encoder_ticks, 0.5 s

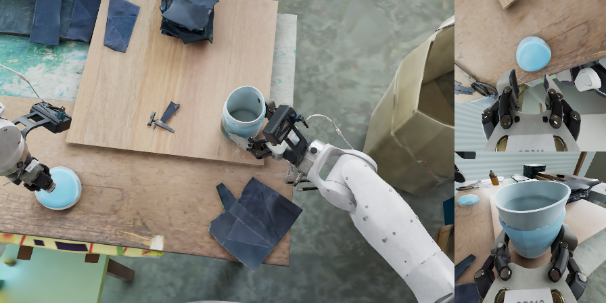R joints -49 -58 27 -75 -44 -24 -6, 541 30 58, 47 88 -5, 88 -47 0, 87. L joints 129 64 -79 -103 -41 -22 -30, 363 401 83, 0 0 -100, -43 -90 0, 52. Camera 154 23 930, 34 3 -94, 10 -99 0
1489,1384,2359,1200,1546,1775,1979,87,3513,2781,1147,871,1585,1797,1702,52

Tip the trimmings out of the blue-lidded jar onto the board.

1489,1382,2358,1203,1545,1774,1977,100,3527,2791,1130,886,1566,1799,1691,46
